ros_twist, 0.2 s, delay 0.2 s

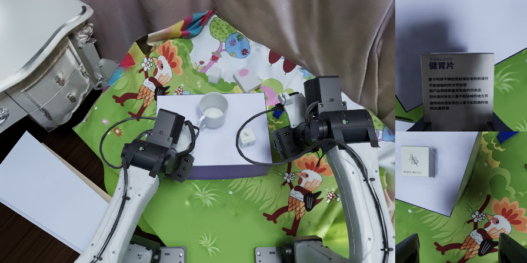R 258 -164 240, 31 11 -94, 33 -94 0, 65. L 232 106 168, 29 -17 -94, -46 -89 2, 33. Camera -33 51 928, 42 0 -91, -1 -100 -1

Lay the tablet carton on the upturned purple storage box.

right_twist: {linear: {x: 0.000, y: 0.000, z: 0.000}, angular: {x: 0.00, y: 0.00, z: 0.00}}
right_gripper: {position: 0.066}
left_twist: {linear: {x: 0.057, y: -0.002, z: -0.098}, angular: {x: 0.01, y: 0.02, z: 0.13}}
left_gripper: {position: 0.030}
